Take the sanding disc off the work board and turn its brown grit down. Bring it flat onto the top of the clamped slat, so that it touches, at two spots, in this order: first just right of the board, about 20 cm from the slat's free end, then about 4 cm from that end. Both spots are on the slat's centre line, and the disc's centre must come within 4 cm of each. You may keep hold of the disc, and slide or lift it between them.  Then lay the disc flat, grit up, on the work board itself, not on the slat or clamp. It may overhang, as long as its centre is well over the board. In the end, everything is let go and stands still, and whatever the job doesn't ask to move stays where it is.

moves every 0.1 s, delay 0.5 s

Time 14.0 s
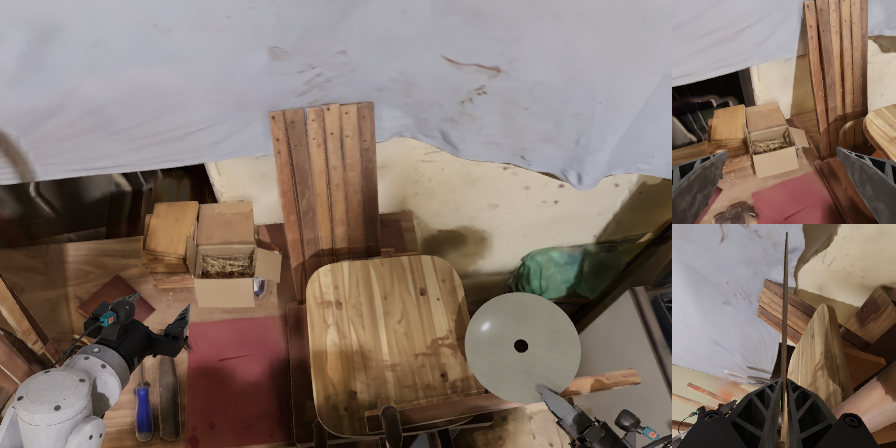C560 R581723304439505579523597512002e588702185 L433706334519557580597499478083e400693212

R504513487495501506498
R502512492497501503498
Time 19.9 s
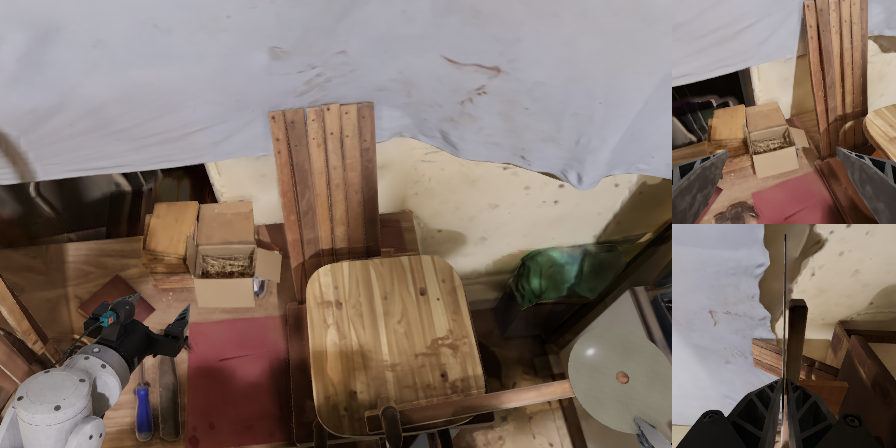C560 R623736298455505589509600500002e610681201 L433706334519557580597499478083e400693212

R486479511511495484498e494508492
R486480510511495483498e494509492
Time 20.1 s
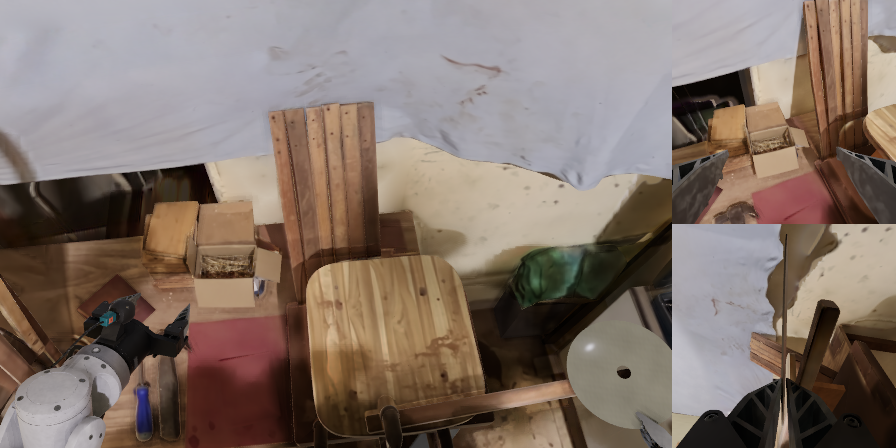C560 R621732299453506588518598503002e608679200 L433706334519557580597499478083e400693212

R486479510511495483498
R486480511511495484498
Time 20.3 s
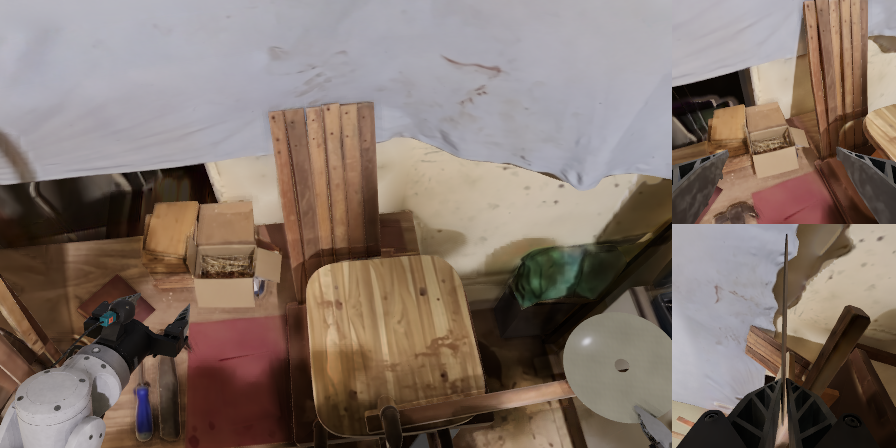C560 R619728300452507588530595509002e607678198 L433706334519557580597499478083e400693212

R485482511511494484498
R484484511511494484498
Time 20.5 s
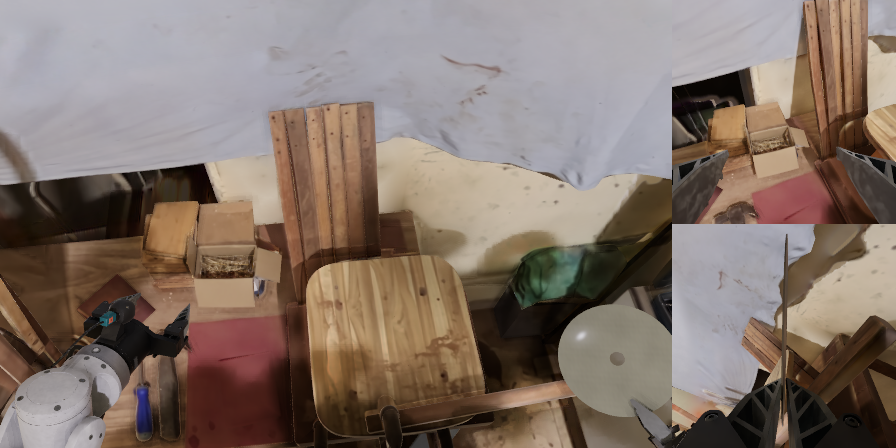C560 R616725302450509586544588517002e605680197 L433706334519557580597499478083e400693212

R483485511511494484498
R482486511512493485498
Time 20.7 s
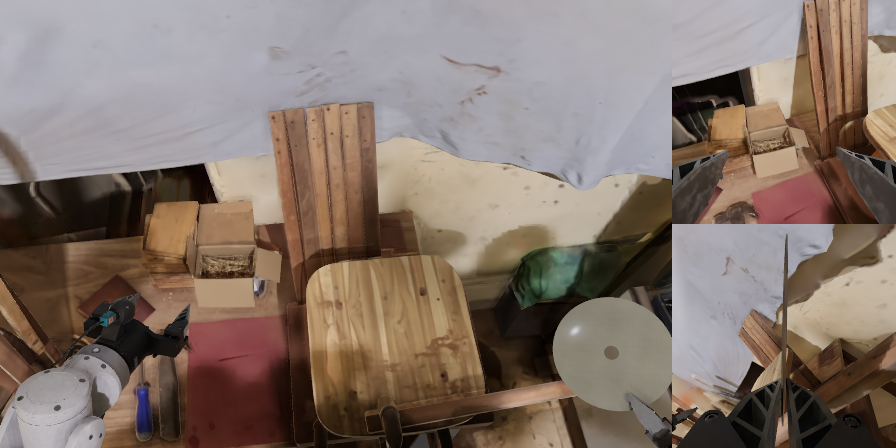C560 R614722304448510585554580524002e604681196 L433706334519557580597499478083e400693212

R482487511512492485498
R482489511511492485498
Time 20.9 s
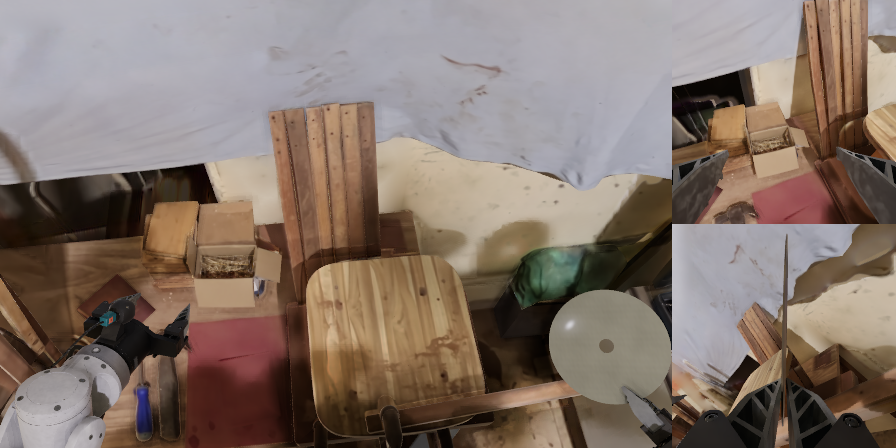C560 R612720306446511584563572531002e604682195 L433706334519557580597499478083e400693212

R482490511511493485498
R481492512511492485498
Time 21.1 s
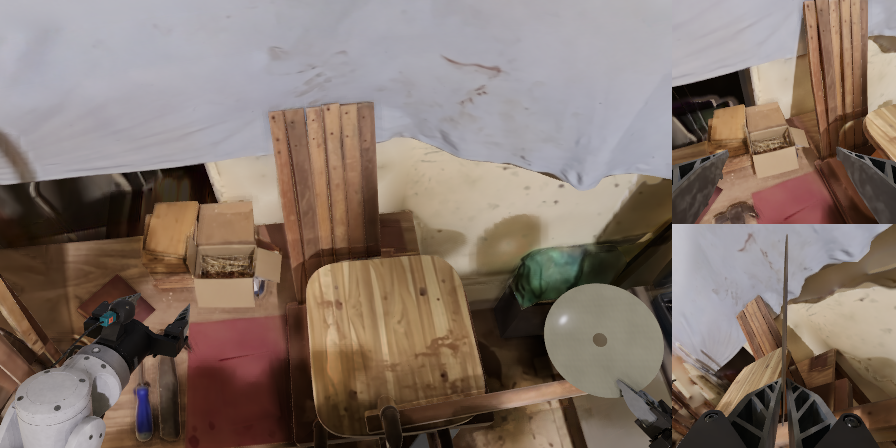C560 R609718308445513583570561537002e604683195 L433706334519557580597499478083e400693212

R480492512512492485498
R480492511512492486498
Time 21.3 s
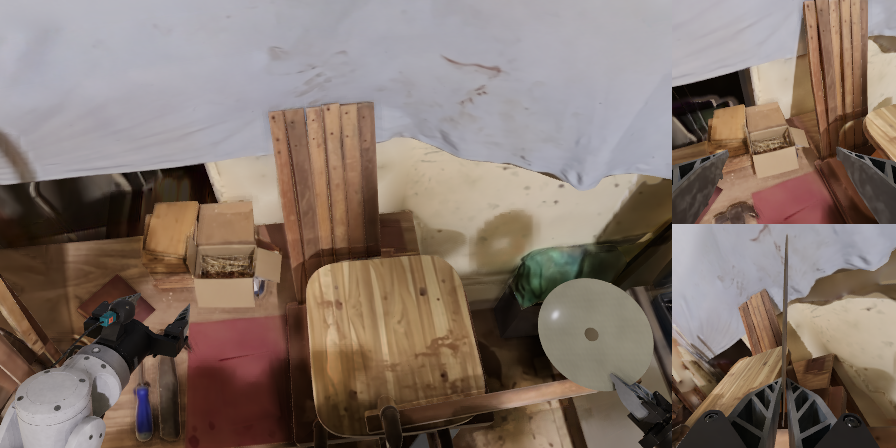C560 R607717310443513581574553543002e605684195 L433706334519557580597499478083e400693212

R480493511511491486498
R481493511511491486498
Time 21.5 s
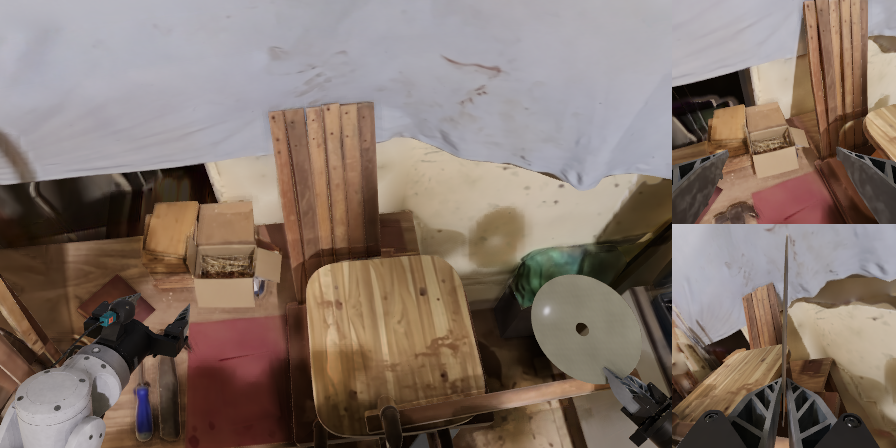C560 R604716313441515579578538550002e606685196 L433706334519557580597499478083e400693212

R480493511512491486498e510513508
R480494510512491486498e509513508
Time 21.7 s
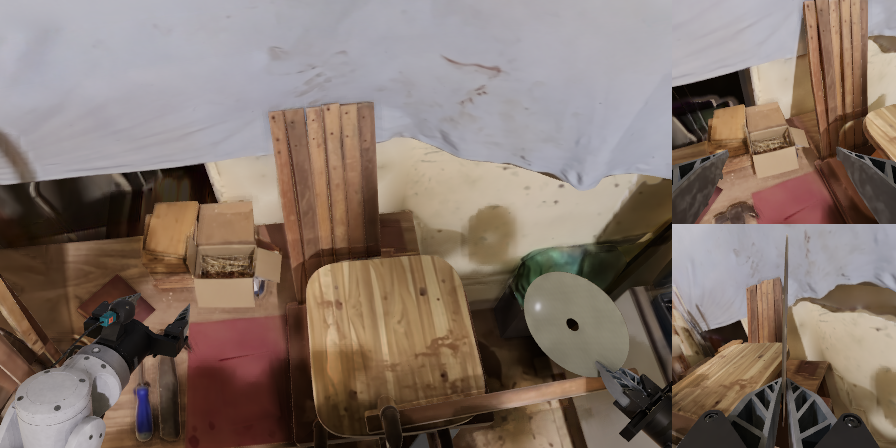C560 R602716315440516578579528555002e607686197 L433706334519557580597499478083e400693212

R480492511513491486498
R480494510513491486498
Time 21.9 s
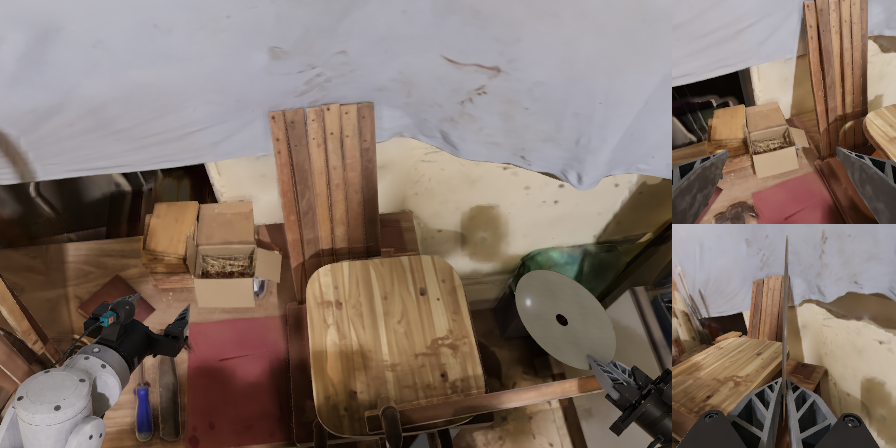C560 R598715317437518576578512561002e610688199 L433706334519557580597499478083e400693212

R480495510512490487498
R481496510512490487498
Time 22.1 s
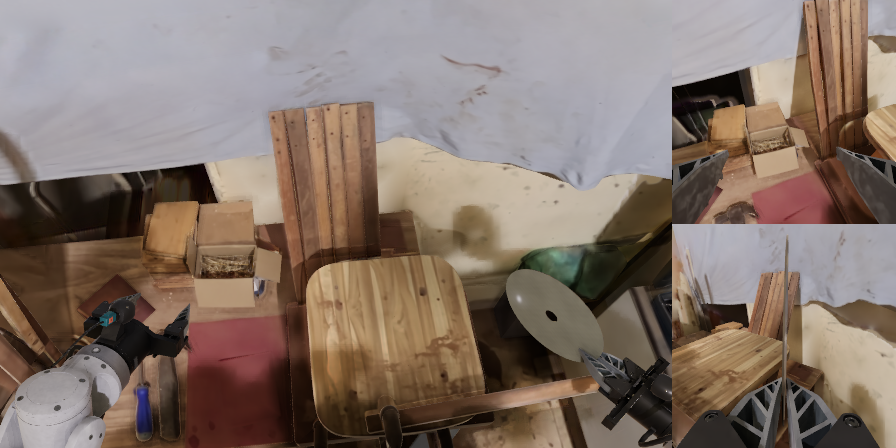C560 R596715319436519574576502565002e611689200 L433706334519557580597499478083e400693212

R481497510513490487498
R481498509513491487498
